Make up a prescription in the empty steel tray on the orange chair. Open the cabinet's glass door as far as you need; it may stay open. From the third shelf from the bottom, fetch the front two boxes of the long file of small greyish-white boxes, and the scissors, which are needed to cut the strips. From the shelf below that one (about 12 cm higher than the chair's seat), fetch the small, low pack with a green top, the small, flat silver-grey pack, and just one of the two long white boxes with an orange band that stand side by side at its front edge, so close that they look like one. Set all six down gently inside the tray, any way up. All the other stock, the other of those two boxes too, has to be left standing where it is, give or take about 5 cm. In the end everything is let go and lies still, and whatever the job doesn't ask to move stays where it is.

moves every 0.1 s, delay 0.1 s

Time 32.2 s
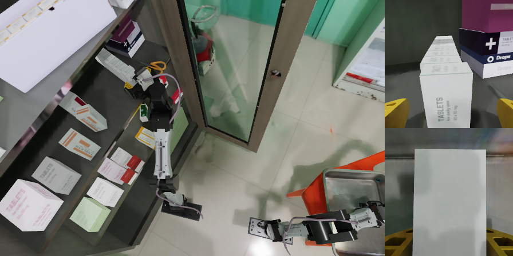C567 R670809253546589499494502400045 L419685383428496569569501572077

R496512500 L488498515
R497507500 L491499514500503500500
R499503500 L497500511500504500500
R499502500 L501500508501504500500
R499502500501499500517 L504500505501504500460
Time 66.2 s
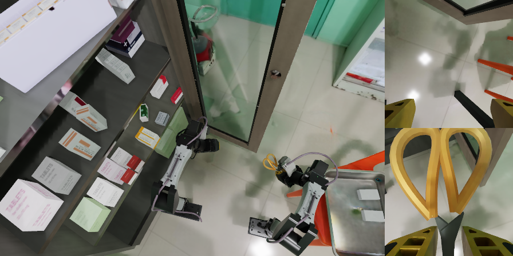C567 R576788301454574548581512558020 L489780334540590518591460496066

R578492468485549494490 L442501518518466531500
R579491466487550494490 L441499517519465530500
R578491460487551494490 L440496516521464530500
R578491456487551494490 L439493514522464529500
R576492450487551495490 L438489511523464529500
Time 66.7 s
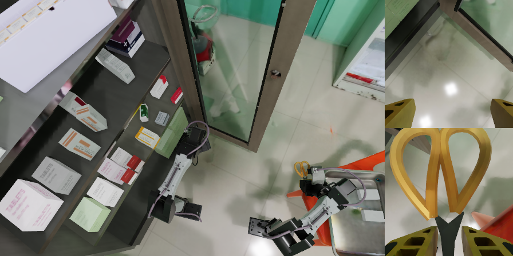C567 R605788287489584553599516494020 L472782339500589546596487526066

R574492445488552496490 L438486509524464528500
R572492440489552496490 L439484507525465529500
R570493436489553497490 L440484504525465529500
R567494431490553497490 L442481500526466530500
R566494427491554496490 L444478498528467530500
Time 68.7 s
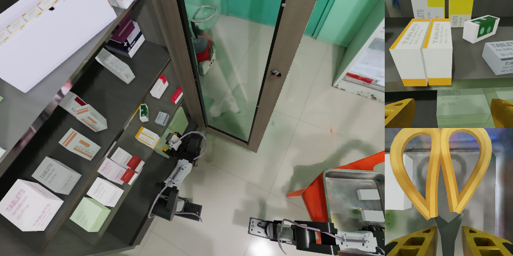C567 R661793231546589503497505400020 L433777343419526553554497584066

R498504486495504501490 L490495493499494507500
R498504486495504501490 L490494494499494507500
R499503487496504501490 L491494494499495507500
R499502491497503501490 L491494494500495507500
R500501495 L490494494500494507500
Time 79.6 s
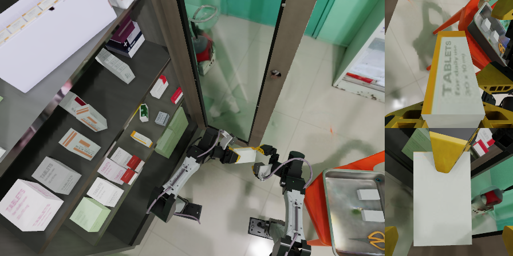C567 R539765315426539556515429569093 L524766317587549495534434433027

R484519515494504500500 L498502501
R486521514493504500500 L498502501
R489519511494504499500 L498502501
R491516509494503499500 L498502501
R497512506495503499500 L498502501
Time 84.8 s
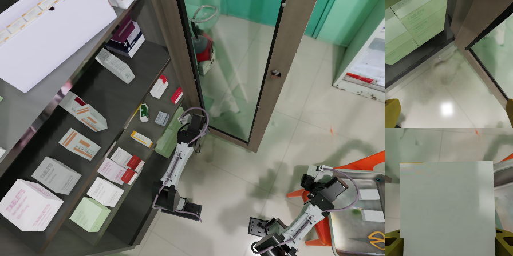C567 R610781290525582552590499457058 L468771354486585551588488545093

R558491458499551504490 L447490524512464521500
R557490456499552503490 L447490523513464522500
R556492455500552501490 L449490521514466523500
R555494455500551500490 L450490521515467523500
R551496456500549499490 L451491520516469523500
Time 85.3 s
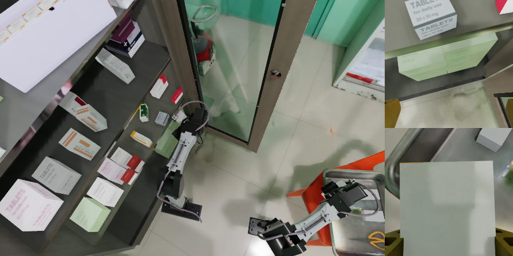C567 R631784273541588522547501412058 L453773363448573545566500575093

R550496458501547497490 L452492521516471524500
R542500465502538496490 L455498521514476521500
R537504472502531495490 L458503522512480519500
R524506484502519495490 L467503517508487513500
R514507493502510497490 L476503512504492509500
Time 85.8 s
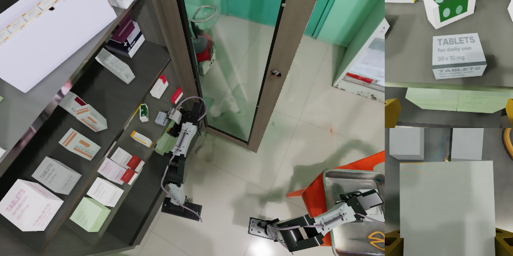C567 R646791258543590497497498400058 L437778371422553533540502592093

R508501497502505497490 L485497507502496506500
R505501497501503498490 L489496505501497506500
R504500497501502498490 L491496504501497506500
R504499497501502498490 L491496504501498506500
R504499497501502498490 L491496503501498505500
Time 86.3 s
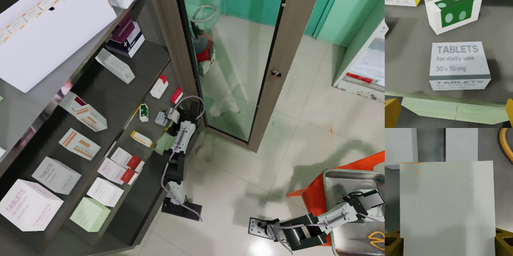C567 R647791259544590497495499400058 L436779372421552533538500592093

R504499497501502498490 L491496502500498505500
R504499497501502498490 L491496500499497506500
R504499497501502498490 L491496500499497506500
R504499497501502498490 L491496501499497506500
R502499497 L491496501499498505500
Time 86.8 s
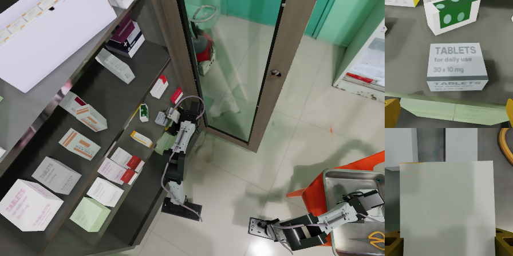C567 R647791258545589497495499400058 L436778373421552534539499592093

R501499498 L491496502499498505500
L491496501499498505500
L491496502500498505500
L492496502500498505500
L491496501499498505500
L491496501499498505500
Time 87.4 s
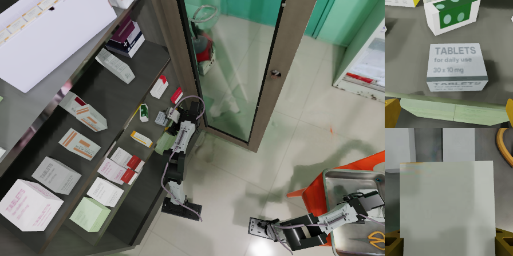C567 R648792258545589497493500400058 L436778373421551534539499592093

L491496501499498505500
R502506501500500498490 L487496505500497507500
R505513503501500497490 L482495509501496508500
R502526502 L476505508498496509500
R499536501 L473514506495496509500
R495539500498500503490 L476520506494498506500
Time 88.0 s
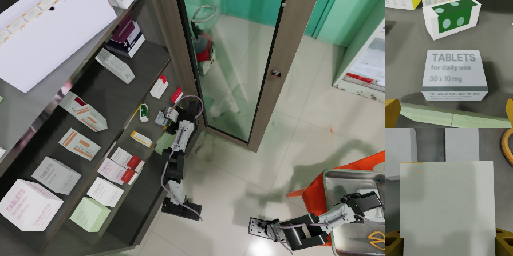C567 R650797259550587498493502400058 L432780376420549533536497593093

R493534499498500505490 L479525506493499503500
R494524499498500504490 L481523503492499503500
R495519500499499503490 L483521500492499503500
R496513501 L487517498493499503500
R497508501 L491513497494499503500
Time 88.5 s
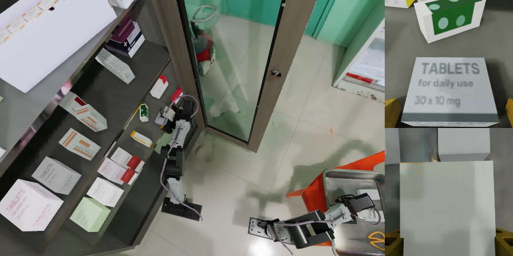C567 R648808258546589497492500400058 L427785378419550532536499593093

R499504502499499501525 L493510497495499503460
R500503502499499501525 L493510497495499503460
R500503502499499501520 L493510497495499503460
R499503502 L493510497495498503460
R499503502 L493510497495498503460
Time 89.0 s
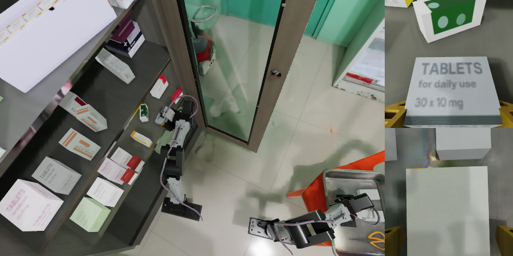C567 R648808258546589497492500400081 L427785378419550532536500593059

R499503502 L493509497496498503460
R498489504 L501494497498498504490
R498475506500498501500 L508479496500498504490
R497454513502492499500 L521477497497505499490
R500435523505487494500 L533478500496512494490
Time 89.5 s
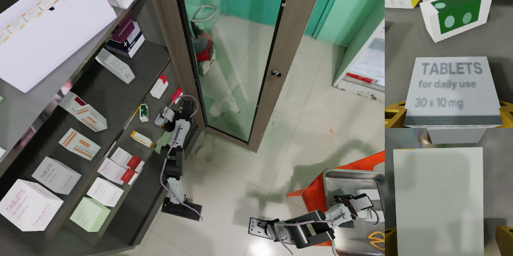C567 R644807256540592494493497400081 L427784376419551529536505593059

R486439538508472491489 L543482497493521489490
R471455548508459490489 L548483492491527485490
R459468554506450490494 L548485487490531485490
R453477555505446489500 L546490484489532486490
R451479555505445487500 L546494483488533487490
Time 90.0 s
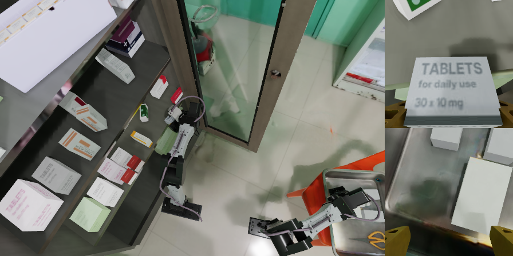C567 R636789269548586517529503404071 L444779373439566544561504579059

R448480553504445486500 L546496482489534488490
R445482550504445484500 L547496481491535488490
R444484548505445483500 L547496480492536488490
R442485544505445483500 L547495479493536489490
R440485542505446482500 L547495478494537489490
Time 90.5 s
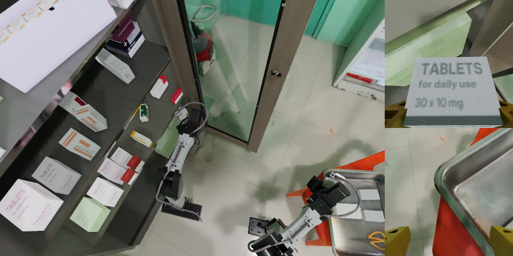C567 R615782288540573555584494447071 L462778365477581554590496544059

R438484539507446480500 L548496477496537489490
R436484537508447479500 L548496476497537489490
R434485533509447479500 L548495474498537489490
R433485529510448479500 L547495473499537488490
R432485524511449478500 L547494472500538488490
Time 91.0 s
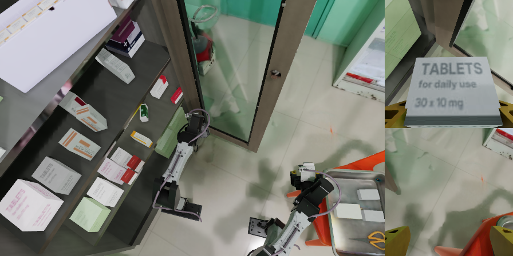C567 R596777301517561577596474499071 L477778357510584553599484507059

R431484522513449478500 L547494470501538487490
R431485518515450478500 L547493469502538487490
R431486514516450478500 L546492467503538487490
R429487509517451479500 L545491465504538486490
R429488507518451479500 L544490464505537485490
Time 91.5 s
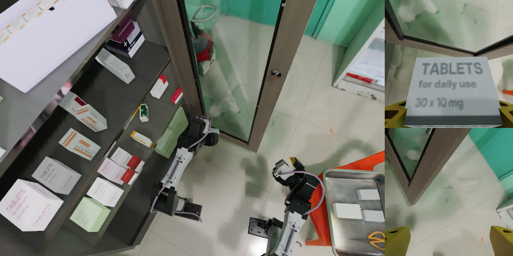C567 R572772310482548586570445545071 L493777347544580541588469465059

R432484505521453479500 L542489463505537484490
R434481504523454479500 L540488462506537484490
R437483501523457481500 L538488461506536483490
R440486499523460482500 L537489460507535483490
R447489501519468486500 L532489462506532484490
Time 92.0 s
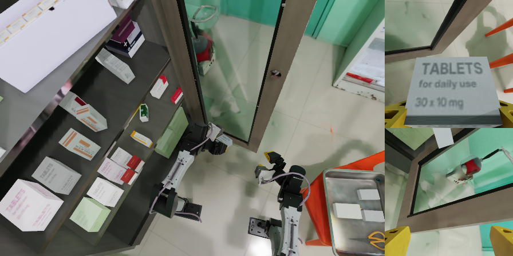C567 R546768314444536575518418554071 L509776334573566517556457429059

R453493504516474490500 L528489463506529485490
R466498506509483495500 L520491472504522488490
R475503505502490498500 L514495479502515491490
R484501502500494499500 L508496487501510494490
R491497501501496500500 L505498491500506496490
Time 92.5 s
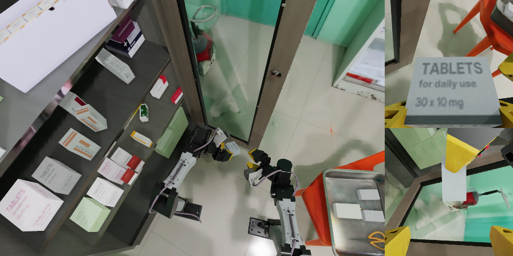C567 R534769316433535565501412548071 L515774326583556502533455417059

R494494500502497500500 L504498493500505498490
R494493500502497500500 L503499494500504498490
R495494500502497500500 L503499494500503498490
R494494499502497500500 L503500494499503499490
R494494499502497500500 L503500495499503499490
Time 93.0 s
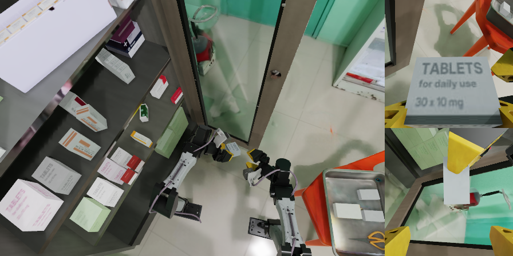C567 R534770316433535565501412548071 L516773326584555501530455416059

R494494499502497500500 L503499495500503499490
R494494499502497501500 L503499495500503499490
R494494499502497501500 L503499495500503499490
R495495499501497501500 L502499496
R495496498500497501500 L502499496
R495495498501497501500 L502499496
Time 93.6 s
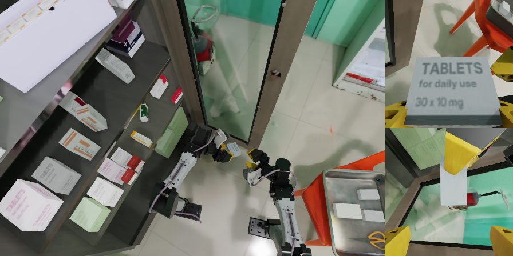C567 R534769316433535566500412547071 L516773325584555500529455415059

R495495498501497501500 L502499496
R495496498501497501500 L502499496
R495496498501497501500 L502499496
R495496498500497501500 L502499496
R495496498500497501500 L501499497
R495495498501497501500
R495495498501497501500
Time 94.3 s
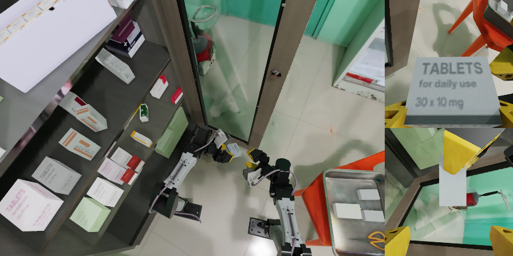C567 R534769316433535566500412547071 L516773325584554499528455415059

R495496498500497501500
R495496498500497501500
R495495498501497501500
R495495498501497501500
R495496498500497501500
R491491508503498501500 L500498502
R487487517506499501500 L499497504501498500490
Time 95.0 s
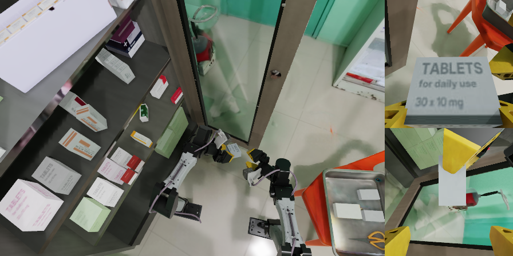C567 R533769317433534566500411546071 L516773324584554498527455415059

R482491522504499502500 L500496504
R480497523 L500497504
R480500521 L499496504
R481501519499500502500 L499497504
R483500515499499502500 L499497504
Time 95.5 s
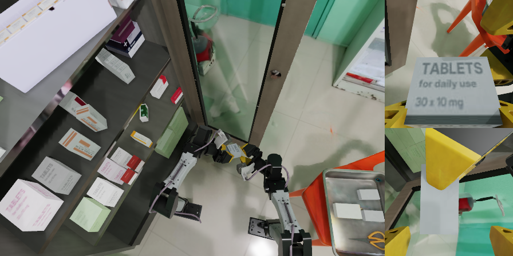C567 R526771325431531565500410543071 L516773324584554498527454415059

R484500512 L499497504
R489496508 L499497504
R494493505 L500497504
R496490505501499501460 L500497504
R496490504501499501460 L499497504
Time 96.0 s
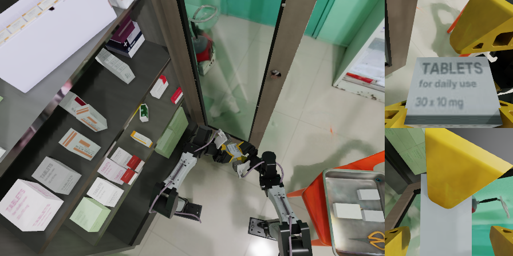C567 R523773327431532565500410544060 L516773324584554498527455415059

R496490504501499501460 L499497503
R496489503502498501469 L499498503
R496488503502498501476 L499498503
R496488503502498501476 L499498502
R496488504502498501476 L499498503
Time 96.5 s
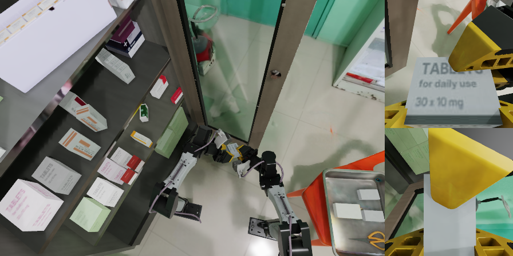C567 R523774327431533565500411545025 L516773324584554499527455415059

R498495501501499501490 L499498503
R500503498499499500490 L499498502
R500503498 L499498503
R500502499 L499498503
R499502498 L499498502
R499502498 L499498502
R499502498 L499498503
R498502498 L499498503
R498502498 L499498503
R499502498 L499498502
R499502498 L499498502
R499502498 L499498503
R498502498 L499498502
R498502498 L499498502
R498502498 L499498503
R499500499 L499498502500499501528
R499498499501499500490 L499497502500499500528
R499497500 L491488502501500500523
R498497500 L483479501502501499500
R504498490499498501490 L470471508505498499500
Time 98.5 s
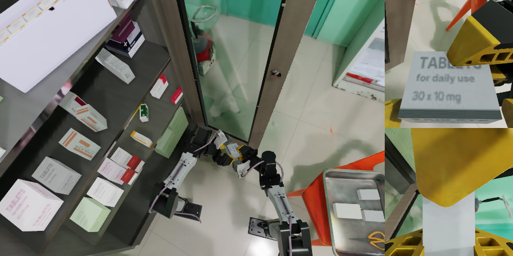C567 R523774327431533564500411546025 L514773322583556495529451418086

R509499481496496502490 L462465515509496498500
R527496476490505506490 L457473527510489502472
R542491477487515511490 L456485536510483506472
R557491483484528514490 L456493538509480509487
R565496487481536516490 L454497537507478510500
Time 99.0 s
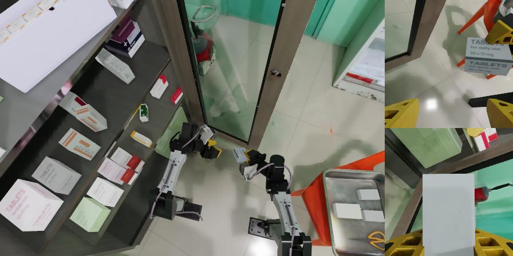C567 R534774320437539568510418556025 L499767330581558509541455421059

R567501487480540518490 L453495537508478510500
R567504486481541518490 L451493537508478510500
R566497485484541519490 L450493535507478510500
R566490486488542519490 L449493534506478510500
R565488483490542518490 L448495532505478510500
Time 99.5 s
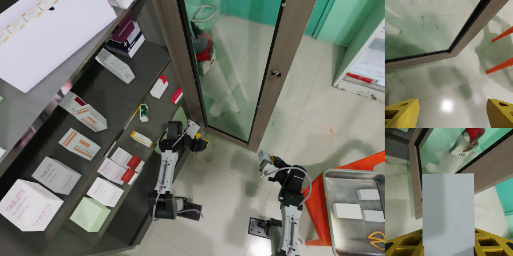C567 R562776314470549581557441557024 L482768342569565532564465432059

R564486481492543518490 L447496532505478511500
R563487476493543517490 L446496531504478511500
R562489473494544517490 L446496530504478510500
R561491470495544517490 L444497529503478510500
R559492468495545517490 L444499528502478510500
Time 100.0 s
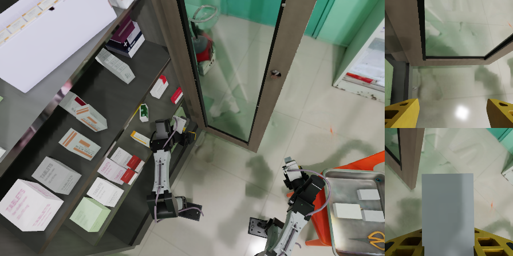C567 R590778301509562578594468515024 L462767353550569553584478450059

R557491465496545516490 L443499527502478510500
R556491462497546515490 L442498526502478509500
R555491458498546514490 L441497523502478509500
R553491455499547513490 L441497522502478508500
R551490452499547512490 L441497520501479508500
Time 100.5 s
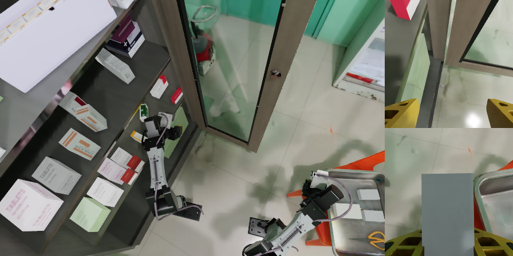C567 R609779286534573559593486465024 L444767361531570564594487469059

R549490450500547512490 L440498519501479508500
R548489447500548511490 L439498518501479507500
R546490445500548510490 L438498516500479507500
R545492442501548508490 L440500513500480506500
R543494440501548507490 L442502512500481506500
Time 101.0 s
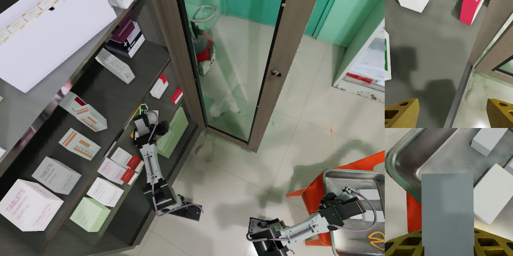C567 R629779263548584527551499414024 L422767368509571570600494493059

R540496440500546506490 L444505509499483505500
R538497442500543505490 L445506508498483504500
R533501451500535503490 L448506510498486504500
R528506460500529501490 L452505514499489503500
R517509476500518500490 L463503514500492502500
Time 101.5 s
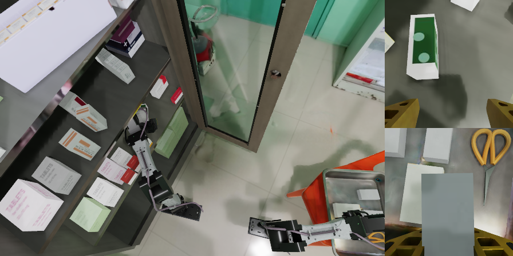C567 R641783243545589502505500400024 L407770371498573569600497507059

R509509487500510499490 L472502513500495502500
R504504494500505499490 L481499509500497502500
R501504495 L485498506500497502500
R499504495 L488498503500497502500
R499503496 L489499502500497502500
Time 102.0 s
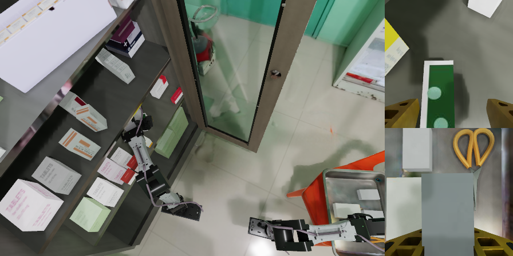C567 R645785240546589498495500400024 L402771374496573569599497510059

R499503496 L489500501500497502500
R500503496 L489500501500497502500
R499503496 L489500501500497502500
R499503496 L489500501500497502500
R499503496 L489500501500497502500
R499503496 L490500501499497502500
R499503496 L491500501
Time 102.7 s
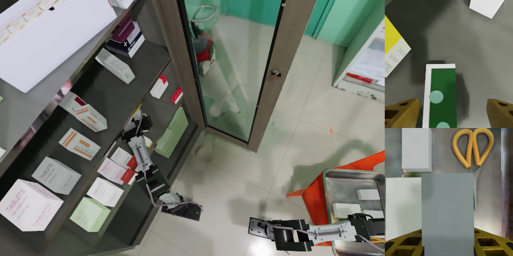C567 R645785239546589498494500400024 L400771374494573569599497511059

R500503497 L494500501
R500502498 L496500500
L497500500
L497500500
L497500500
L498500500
